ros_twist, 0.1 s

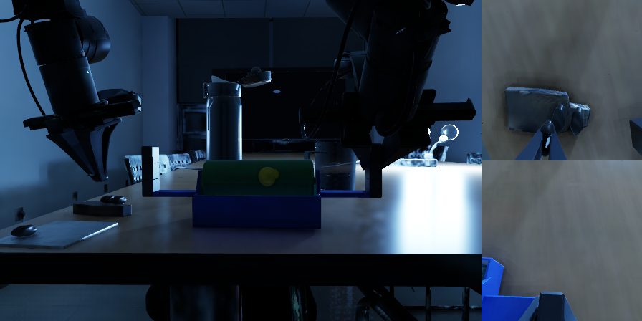R 432 -139 75, 75 -7 -66, -8 -100 1, 14. L 485 209 57, 25 -19 -95, -33 -94 10, 6. Camera -48 -3 92, 100 4 -4, 4 -100 0

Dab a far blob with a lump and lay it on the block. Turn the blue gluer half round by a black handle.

right_twist: {linear: {x: 0.001, y: -0.004, z: 0.002}, angular: {x: -0.02, y: -0.01, z: -0.03}}
right_gripper: {position: 0.000}
left_twist: {linear: {x: 0.012, y: 0.011, z: -0.031}, angular: {x: 0.00, y: 0.00, z: 0.00}}
left_gripper: {position: 0.000}
